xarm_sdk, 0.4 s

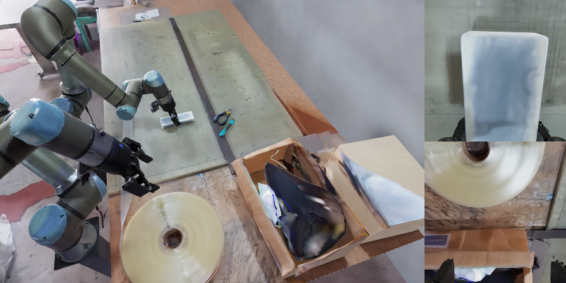R 375 -324 431, 50 -1 -87, -1 100 -1, 88. L 515 225 29, 24 0 -97, 0 100 0, 61. Camera 429 -675 998, 18 58 -80, 95 -30 0
right.set_servo_cartesian([374.7, -323.8, 431.1, -179.3, 29.9, -179.3])
right.set_gripper_position(850)
left.set_servo_cartesian([514.6, 225.0, 29.0, 179.7, 14.2, -179.9])
left.set_gripper_position(588)

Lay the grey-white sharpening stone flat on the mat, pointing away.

left.set_servo_cartesian([513.7, 225.7, 23.4, 179.8, 14.0, -180.0])
left.set_gripper_position(193)
